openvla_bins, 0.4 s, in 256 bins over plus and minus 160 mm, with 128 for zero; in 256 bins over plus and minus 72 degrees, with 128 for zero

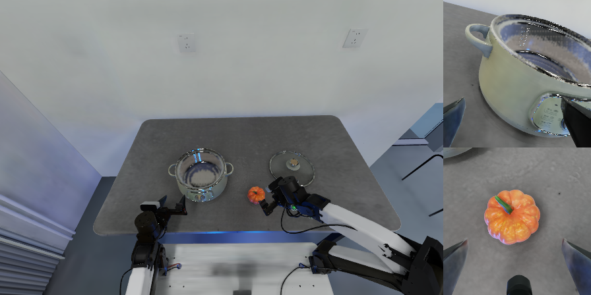R 200 211 785, -35 14 93, 81 -46 37, 87. L -199 213 776, 24 -51 82, 94 -10 -34, 87. Camera 838, -3 -66 -75

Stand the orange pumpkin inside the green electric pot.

125 131 126 126 128 127 255 128 128 128 128 128 128 255
